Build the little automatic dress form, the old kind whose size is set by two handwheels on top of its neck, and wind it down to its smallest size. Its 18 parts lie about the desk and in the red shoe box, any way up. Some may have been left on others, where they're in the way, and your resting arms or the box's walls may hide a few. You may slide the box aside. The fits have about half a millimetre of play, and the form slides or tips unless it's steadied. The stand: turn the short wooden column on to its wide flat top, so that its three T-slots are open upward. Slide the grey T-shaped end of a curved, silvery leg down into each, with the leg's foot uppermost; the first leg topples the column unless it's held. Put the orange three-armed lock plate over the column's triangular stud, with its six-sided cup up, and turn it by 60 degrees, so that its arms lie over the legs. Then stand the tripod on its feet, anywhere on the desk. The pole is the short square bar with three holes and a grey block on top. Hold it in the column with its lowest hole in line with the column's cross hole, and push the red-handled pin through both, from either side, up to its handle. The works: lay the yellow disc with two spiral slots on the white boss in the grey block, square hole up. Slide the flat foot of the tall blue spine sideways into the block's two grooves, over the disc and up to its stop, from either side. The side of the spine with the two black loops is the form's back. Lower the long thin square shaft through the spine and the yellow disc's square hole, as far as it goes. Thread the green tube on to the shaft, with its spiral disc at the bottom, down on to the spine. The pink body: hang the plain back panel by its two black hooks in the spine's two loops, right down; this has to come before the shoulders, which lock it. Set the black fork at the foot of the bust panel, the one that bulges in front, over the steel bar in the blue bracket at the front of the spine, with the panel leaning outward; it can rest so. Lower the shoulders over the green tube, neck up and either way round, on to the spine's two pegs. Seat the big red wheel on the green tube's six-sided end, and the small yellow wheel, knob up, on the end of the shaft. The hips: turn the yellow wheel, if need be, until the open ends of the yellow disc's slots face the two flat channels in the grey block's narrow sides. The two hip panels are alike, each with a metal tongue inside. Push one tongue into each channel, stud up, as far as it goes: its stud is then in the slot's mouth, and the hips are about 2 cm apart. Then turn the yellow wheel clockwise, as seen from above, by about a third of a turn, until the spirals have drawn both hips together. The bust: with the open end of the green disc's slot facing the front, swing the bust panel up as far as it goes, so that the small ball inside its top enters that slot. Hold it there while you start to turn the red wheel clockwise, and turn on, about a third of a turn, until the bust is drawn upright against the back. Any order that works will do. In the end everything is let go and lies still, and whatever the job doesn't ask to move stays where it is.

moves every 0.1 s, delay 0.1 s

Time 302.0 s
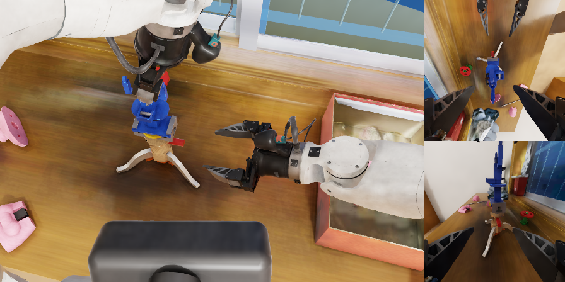C560 R499677344408527529531501595081e605610284 L472634355475597506477500403082e446544291

R512494493500502499500 L486503500
R512494493 L486503499
R511493494500502500500 L485503500
R511494494 L485503500
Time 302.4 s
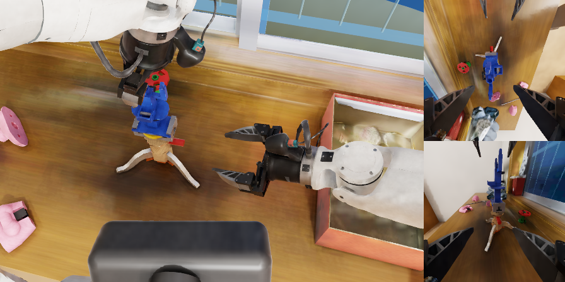C560 R504675341409528531533501594081e608609278 L466636355474596506476500403082e443543290

R510495493500501500500 L487503500
R511494494500502500500 L487503499
R511494493 L486503499501501501500
R512494493500502499500 L486503500
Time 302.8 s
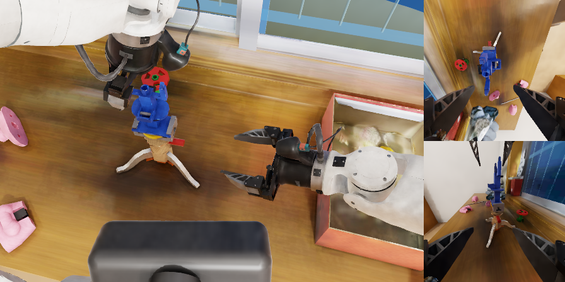C560 R508673338410528533535501594081e611608272 L461637355473596507476500403082e439543289

R512494493 L486503500
R511493493500502500500 L486503500
R511494493 L486503499
R511494493499502500500 L486503499
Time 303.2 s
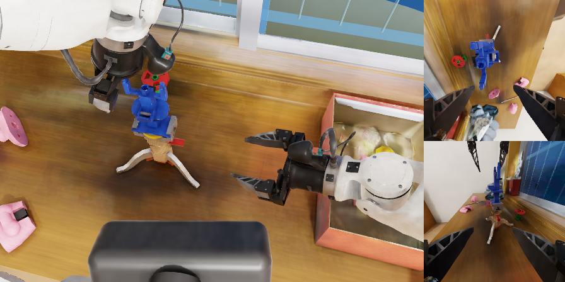C560 R513670336411529535537501593081e613607264 L455639354473596507475500403082e436543288

R511494494 L487503500
R510494494 L487503500500501501500
R511494494500502499500 L486503500
R512494494 L486503500
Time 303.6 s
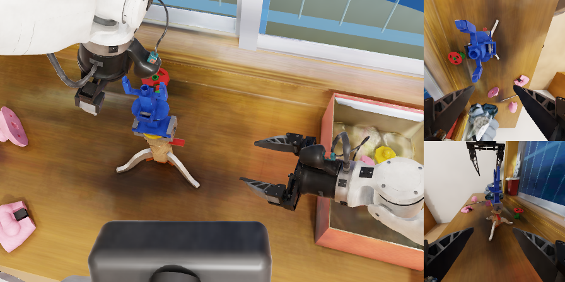C560 R518669333412530537539502592081e614606256 L449640354472596507475500403082e433543287

R511493493501502500500 L486503499
R512494494 L486504499
R511494493500502500500 L486504500501500501500
R512493494 L486503500
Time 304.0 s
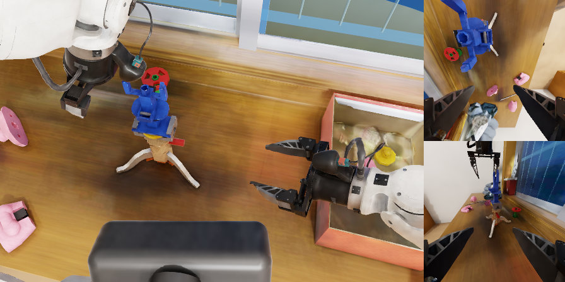C560 R522666330413530539542502591081e615606248 L443641354471596507474500403082e430543287

R510494494500502500500 L488503499
R511495495 L488503499
R511495493500502500500 L487503500501501500500
R512495494500503499500 L486504500
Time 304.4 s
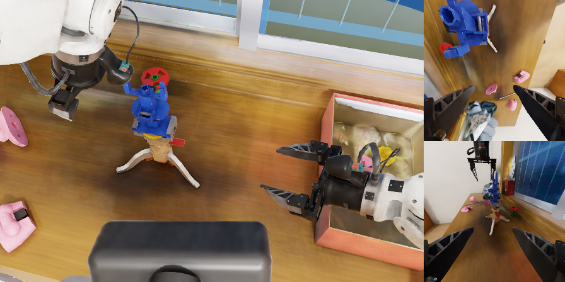C560 R527664327414530541544503590081e614605240 L438643353471595508474500403082e427543286

R511495493 L486504499
R511495492500502500500 L486504499
R512495492500503500500e494503476 L486504500500501501500
R512496492 L486504500
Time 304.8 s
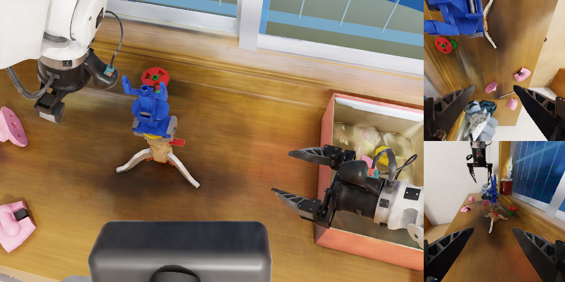C560 R532662324415531544547503588081e612605232 L432645353470595508473500404082e424543285

R510495495500502500500 L488503499
R511496495500503499500 L488503499
R511495493 L487504500
R512496492500502500500 L486504500
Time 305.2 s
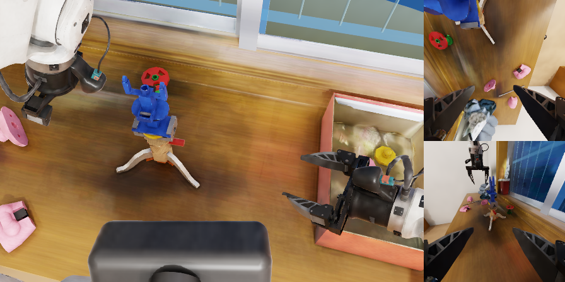C560 R536661321417531546549503587081e610606224 L427646353470595508473500404082e422543284

R512496493499503500500 L487504499501501500500
R512496493 L487504499
R512496492500502499500 L487504499
R512496493500503499500 L486504500501500501500
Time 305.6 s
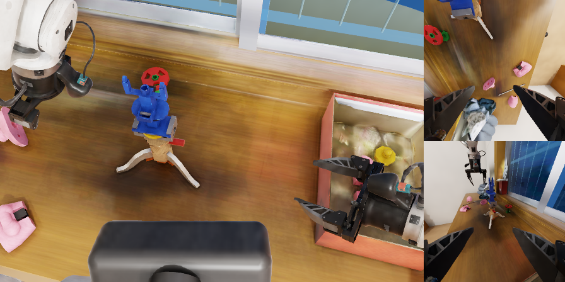C560 R541659318418532548552503585081e607605217 L421648352470595509472500404082e419544283

R510496493 L488504500
R511497493500502500500 L488504499
R512497493500503500500 L487504499
R512497493499503500500 L486504499
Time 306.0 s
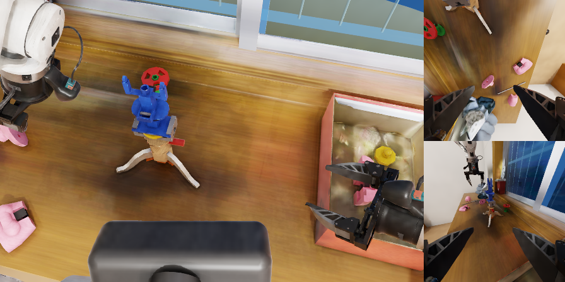C560 R545658315420532551554503584081e603604211 L416649352469594510472500404082e417544282

R512496492499503499500 L487504500500501500500
R512496492 L487504500
R512496492500502500500 L487505500
R513497493500503500500 L486504500501500501500
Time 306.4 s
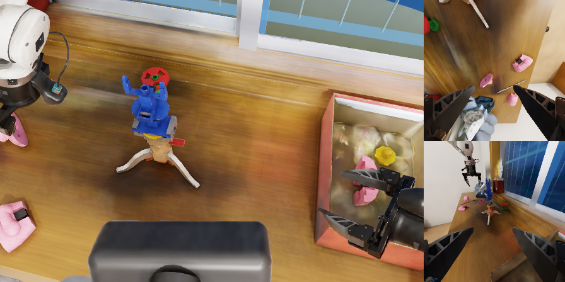C560 R550656312422533553557504582081e600602206 L410651352468594509471500404082e415545282

R512498494500503499500 L488504500
R511497493500503499500 L488504499
R512497492 L487505499
R512498492499503500500 L487505500501501500500
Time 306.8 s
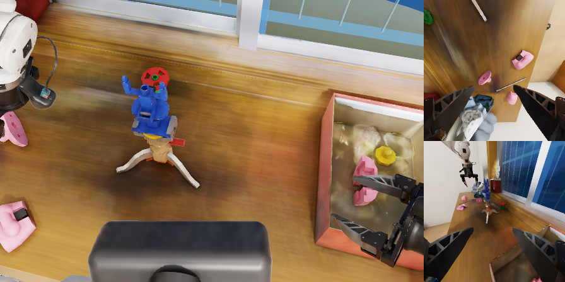C560 R555655309424534555560503580081e596601201 L405653351467594510471500404082e413546281

R513498493499504500500 L487504500
R513498492499503500500 L487504499
R513498492500503499500 L487505499
R513498493500503499500 L486504500501501501500
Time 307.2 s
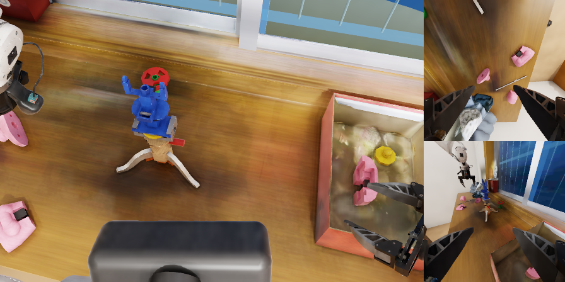C560 R559654305426534558563504578081e592600198 L399655351467594511470500405082e411547281

R511498493 L487504501
R512498493500503500500 L488504500
R513499492499504500500 L487505500
R513499492499503499500 L487505500
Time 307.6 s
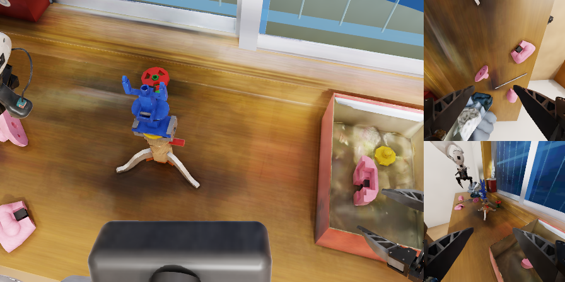C560 R564653302429535561566504575081e589598195 L394657350466593511469500405082e409548280

R513499492500503499500 L487505500
R513499492500503500500 L486505500501501501500
R513499492499503500500 L486505500
R513499492499504499500 L487506499
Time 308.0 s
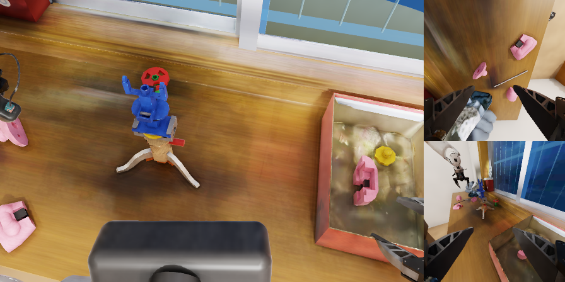C560 R569653299431536563568504573082e586597192 L388659350466593512468501405082e407549280

R512499492500503499500 L488505500
R511499492500503500500 L487504500
R512500492499504500500 L487505500
R513501491499504499500 L486506500501500501500
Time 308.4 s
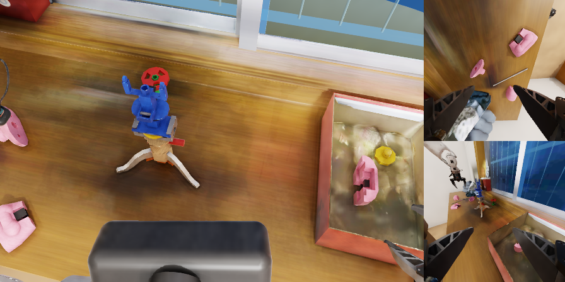C560 R574652296434537566572504570082e583596190 L383661350466593512468501405082e405550280

R513501491500503499500 L486505500
R512500492500503499500 L486505500
R512500492499504500500 L487506500500501501500
R513500491499504500500 L487506500
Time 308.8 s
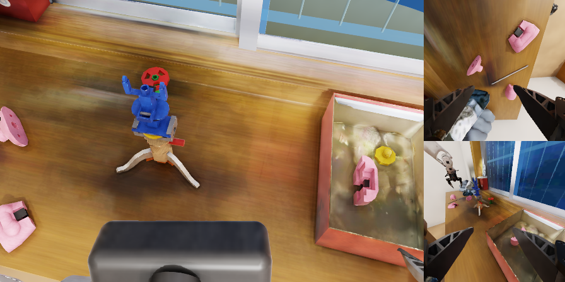C560 R578653292437538568575504566082e580595188 L377663349464593513468501405082e403552280

R512501492500503499500 L488505500
R511502492500503499500 L487505500
R511503491499504499500 L487505500
R512503491499504500500 L486506499501501501500
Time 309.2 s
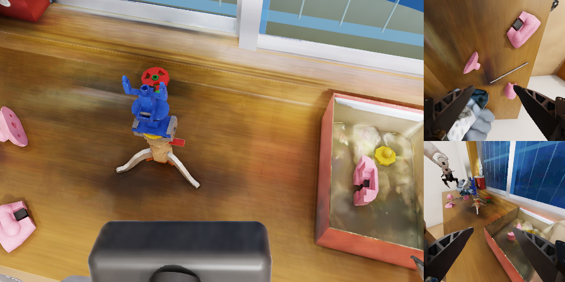C560 R583653289441538571578504563082e577594187 L372665349464592513467500406082e402553281

R512503491499504500500 L486506499
R512504491499504499500 L487507499
R512504490499504499500 L487506500
R512504490499504500500 L486506500
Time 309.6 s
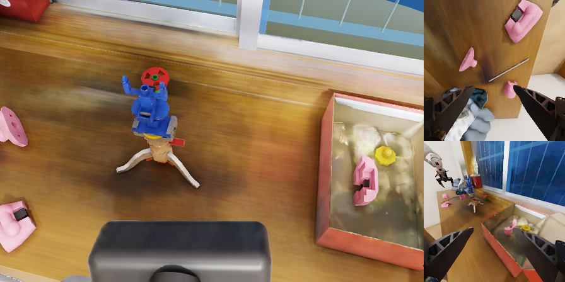C560 R588654286445540573581504559082e575594186 L367668348463592513466500406082e400555281

R511503491499504500500 L487505500501500501500
R510504492500504500500 L487505499
R510506491500504499500 L487506499
R510506491499504499500 L487507499501501500500
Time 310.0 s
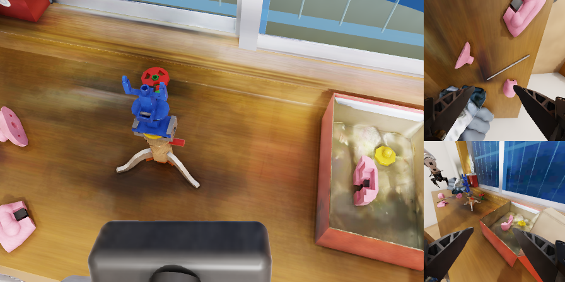C560 R592656282449541576584504554082e574594185 L361670348462592514466500406082e398557282

R510506491499504500500 L487506500
R511507491499504500500 L486506499
R511507491500505499500 L486506500500500501500
R510506491500505499500 L486507499
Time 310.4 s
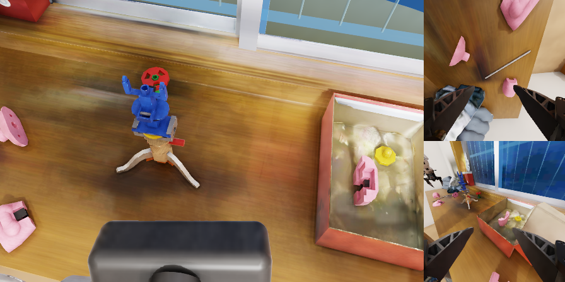C560 R596658278454542578587504549082e572594185 L356672347462591515465501406082e396559282

R509506492499504500500 L488506500501501501500
R509508493499504499500 L488506499
R509509493500504499500 L488507499
R508510493500505499500 L486507499
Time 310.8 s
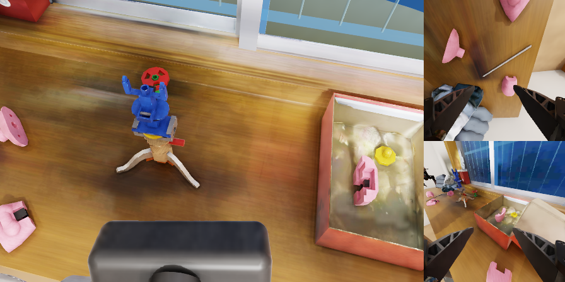C560 R600661275458543580589504545082e570594184 L351675347461591515464501407082e395561283

R508510493499505499500 L486507499501501501500
R508510492499505500500 L486507499
R509510492500505500500 L487507498
R509510492500504499500 L487507499
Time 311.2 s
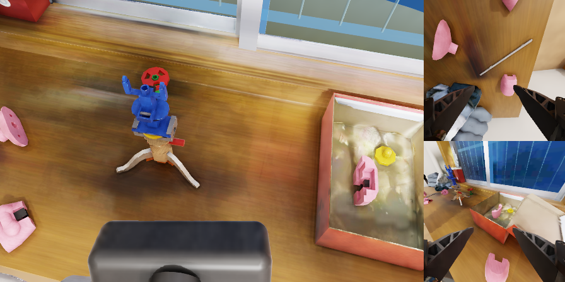C560 R603665272464544582592504539082e569596183 L346678346461590516463501407082e393564283

R507509493499504499500 L488506500500501501500
R506511494499504500500 L488507499
R505513494500504500500 L487507499
R505513495500505499500 L487508498501500501500
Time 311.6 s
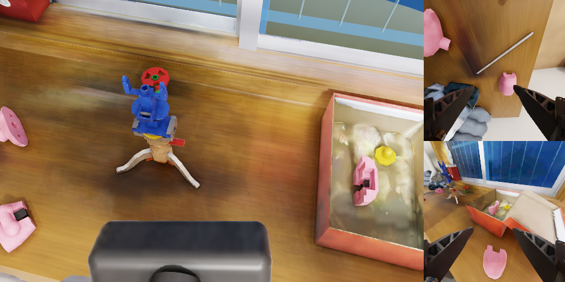C560 R606669269468545583594503534082e568597183 L341681346460590516462500407082e391566284

R504513495499505499500 L487507499
R504513494499504500500 L487508499
R504513494500504500500 L486508499501501501500
R505513494500505499500 L487507500
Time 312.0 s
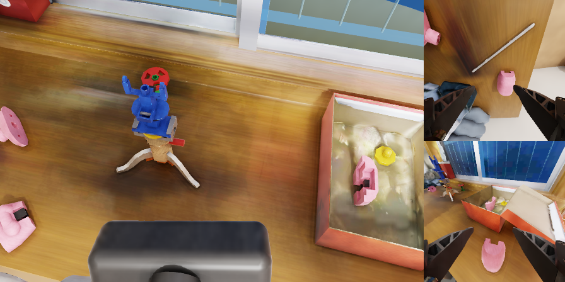C560 R608674267474547584596503528082e567599182 L336684345459590517462500407082e390570285

R504512495500504499500 L489507499
R502512496500504500500 L489507499
R502514496500504500500 L489508499501501501500
R501514496499504499500 L488508499
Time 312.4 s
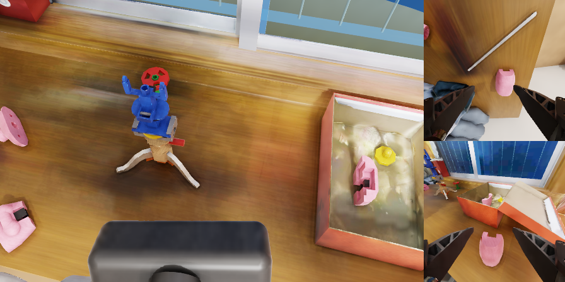C560 R609679265479547586597502523082e566602182 L331687344458589518461500408082e388573285

R501514497499504499500 L488509499
R500514497500503500500 L488508500501501501500
R501514497500503500500 L488508499
R501514496500504500500 L488508499
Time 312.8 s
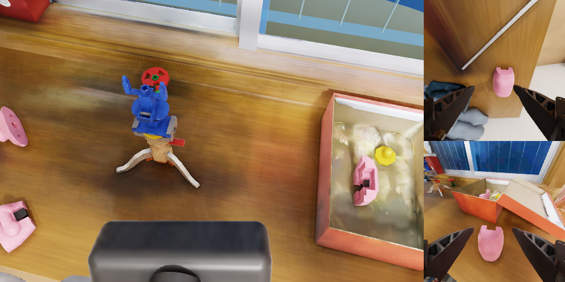C560 R609685264483548586598502518082e565604181 L326690344457588519460500408082e386577286

R501513497500504500500 L489508499500501501500
R501513497500503500500 L490507500
R500511498500503499500 L491507500
R500510498500503499500 L492506500
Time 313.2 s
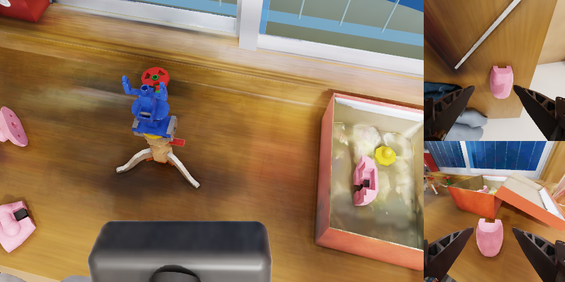C560 R610690262487549586599501514082e564607181 L322694343457588519459500409082e385580287

R499509499 L493506499501500501500
R500508499500502500500 L494505500
R500508499 L494505500
R500507498499502500500 L494504500501501500500
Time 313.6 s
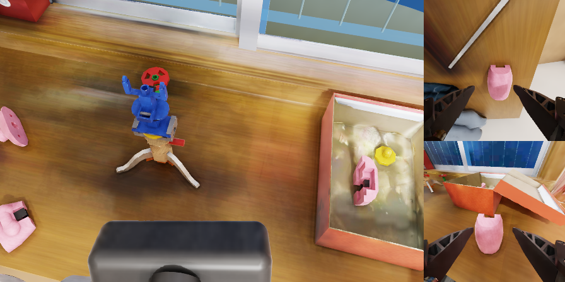C560 R610694262490549586599501511082e563609181 L319696343456588519459500409082e385583287

R500506499 L495504499
R499506499500502500500 L496503499
R500506499 L496503501
R500505499 L496503501
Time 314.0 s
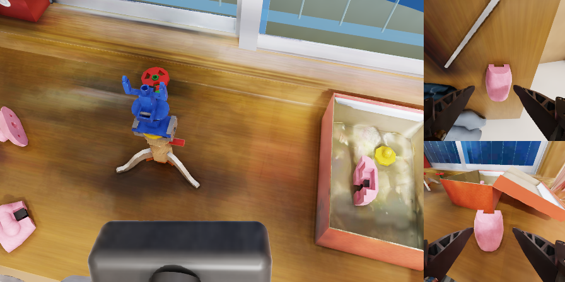C560 R610696261492550586600501509082e563610181 L318697342456588520459500409082e384585287

R500504500500501500500 L496503500501501501500
R500504500 L497502500
R500505499500502500500 L497503499
R500505499 L497503499
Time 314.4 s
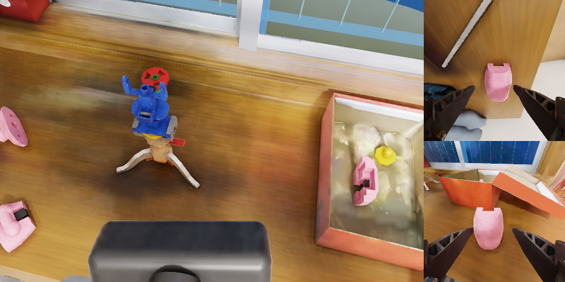C560 R610698261493550586600501508082e562611181 L316698342455587521458500409082e384586287

R499504499 L497503500
R500504500 L497503501
R500505500500502499500 L496503500
R500505500 L496502500
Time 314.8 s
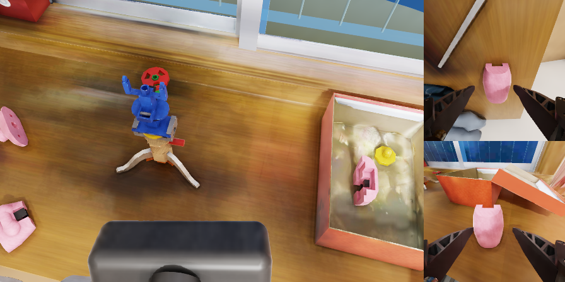C560 R610699260494550586600500506082e562612181 L315700342455587521458500409082e383588288

R499504499 L497502500
R500502500 L498501501
hold
hold
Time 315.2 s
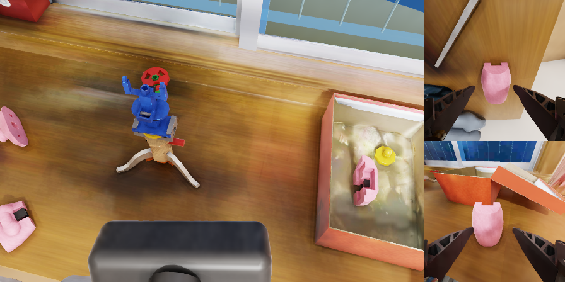C560 R610700260496550586600500505082e561613181 L314700342455587521458500409082e383589288

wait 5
R497503504 L497504500
R494505507 L494509501
R495503505 L495506500
R497503505 L495505501500500501500
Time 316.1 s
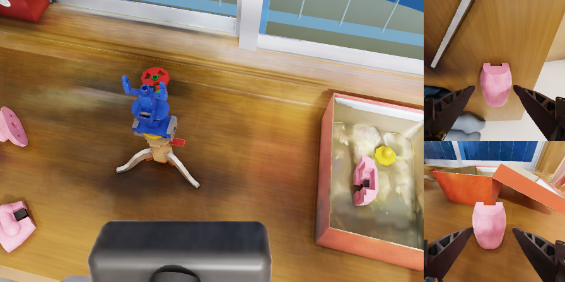C560 R609702262496550586600500505082e561614181 L313702342456587521458500409082e383591288

R498504507499500499500 L494507502
R497504509 L494508501
R496503508 L494506502499499501500
R497503507 L495506502
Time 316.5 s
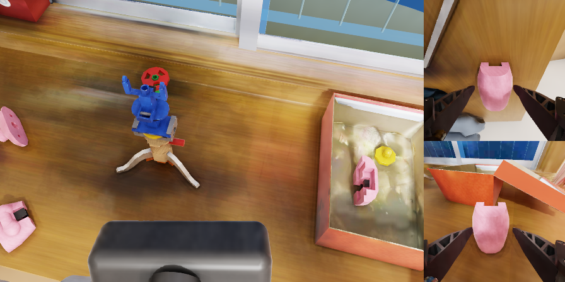C560 R608703264496551586600499505082e561615181 L311705342455587521458500409082e383595290

R498503505 L497504502
R499503505 L497503502
R499503505 L498504503
R499502505 L498504503
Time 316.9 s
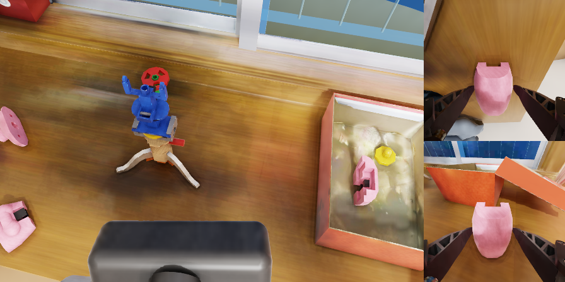C560 R607704266496551586600499505082e562616182 L309707343454587520459499409082e384598291

R499502505 L498504503
R500502505 L498503503
R500502505 L499503503
R500502504 L499503503
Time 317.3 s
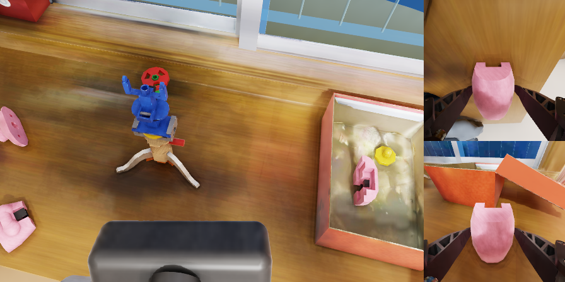C560 R607705268496551586600499505082e562617182 L308709343454587520459499409082e384601292

R500502504 L499503503
R500502504 L499502503
R499502504 L499502503
R499502503 L499503503
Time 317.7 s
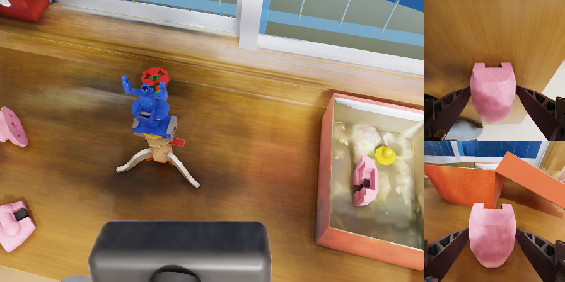C560 R607706269496551586600499505082e563618182 L307710343454587520459499409082e384603292

R500502504 L499503503
R500502504 L499503503
R500503504 L499503503
R500502503 L499503502
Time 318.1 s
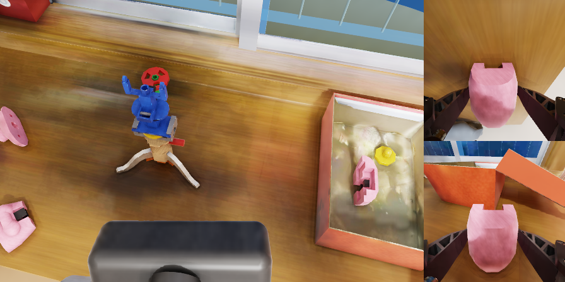C560 R607707271496551586600499505082e563619183 L307712344454587520459499409082e385606293

L501502502
L502501501
R500501500500499500460 L503501501500500499460
R500501500500499500460 L503502501500500499460
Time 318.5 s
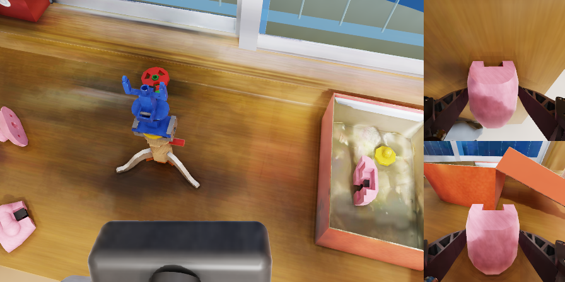C560 R607707271496551586600499505077e563619183 L306712344454586520459499409077e385607293

R500500500500499500460 L502502501500500499460
R500500500500500500460 L502501501500500500460
R500500500500500500460 L503501501500501500460
L503502500
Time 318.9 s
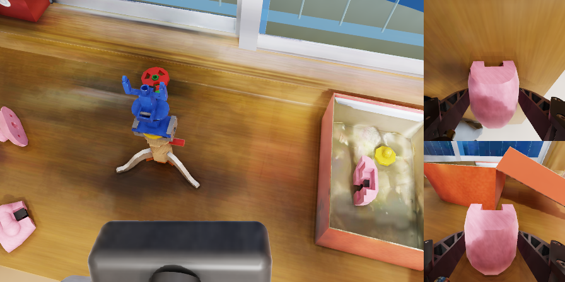C560 R607707272495551586600499506072e564619183 L306712344454586520459499409072e385607293

L502502500
L502502500
L502502500
L502502500
L502502500
L502502500
L502502500
R500494500 L502502500
R500488500 L503502500
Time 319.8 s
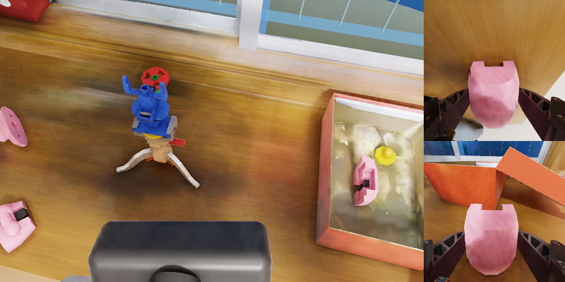C560 R607707272495551586600499506072e564619183 L306712344454586521458500409072e385607293

R500489499 L503502500
R497490500500499501490 L503499500
R495488502 L503497500
R495486503500499502490 L501496500
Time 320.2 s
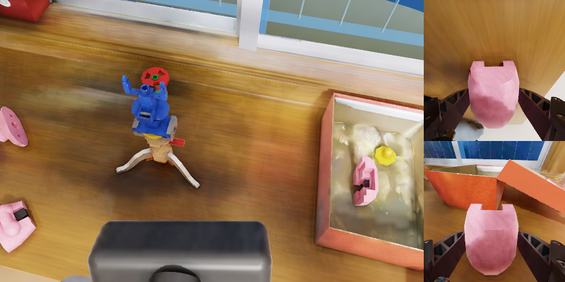C560 R606703272494550586600500507072e563616182 L307712345454587521458500409072e385606293

R495486503 L500496498
R495486502501499502490 L500495498
R495486502 L500495499
R496489502500499501490 L500496499
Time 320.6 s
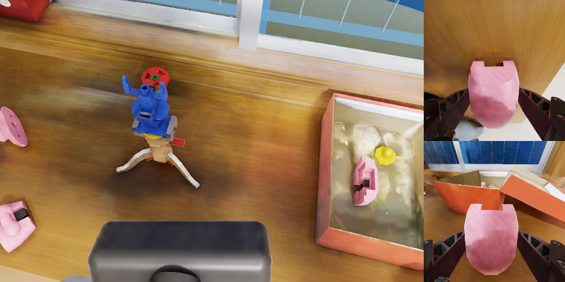C560 R604697274492549587600503508072e563612181 L307710345455587521458500409072e385604292

R495489503501499502490 L504495499499499499490
R493489504501498503490 L508494500499499497490
R492489505501498503490 L510493502499500497490
R492489506501498503490 L509493500499500497490
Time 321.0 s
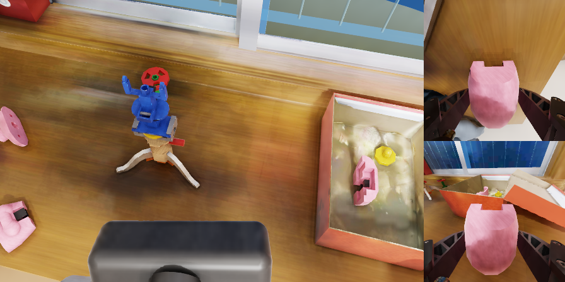C560 R601693275489548587599506509072e563610181 L309707345457588520459500409072e384601292

R491489506501498503490 L510494500499499497490
R491489505501498502490 L510494500499499497490
R491488505501498503490 L511494501499500497490
R493489504501499503490 L509494500
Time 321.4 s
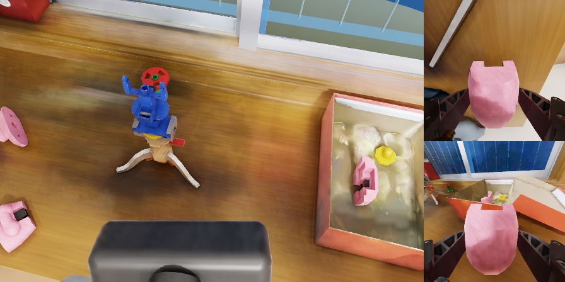C560 R598688278485546588599510512072e563608181 L313705345460590519459501409072e384597291

R493490505501498502490 L511496500499500497490
R491490505501498502490 L514497501498499496490
R491489505501498503490 L514497502498499496490
R491489505501498503490 L515497503499500496490
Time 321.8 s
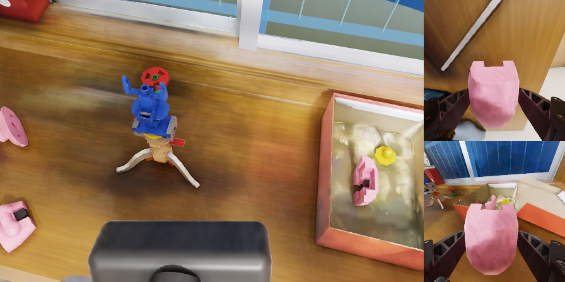C560 R594684280481544588598513515072e563606181 L317703345464592517460501408072e384593290

R492489506500498503490 L515497502499500496490
R491489506501498503490 L516497502498500496490
R491489506501498502490 L515497503498500496490
R492490505501498502490 L513497503499500496490
